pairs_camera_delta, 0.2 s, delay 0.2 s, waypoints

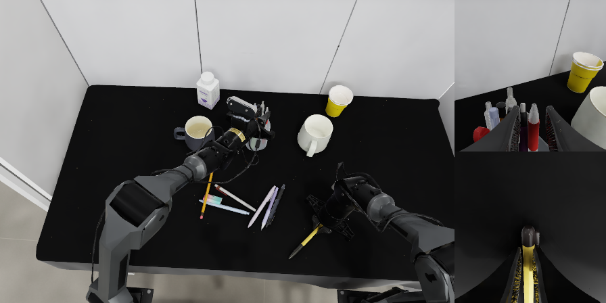R 253 208 898, -11 56 82, 68 65 -35, 8. L 101 -108 919, 58 -54 61, 81 42 -40, 21. Camera 900, 1 -48 -88

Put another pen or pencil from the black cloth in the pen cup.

R: position x=+0 y=+3 z=+2 rotation rx=+0.1 ry=+0.0 rz=-0.5 grip=-8 | L: position x=+4 y=+6 z=+7 rotation rx=-0.6 ry=-0.3 rz=+0.4 grip=+1
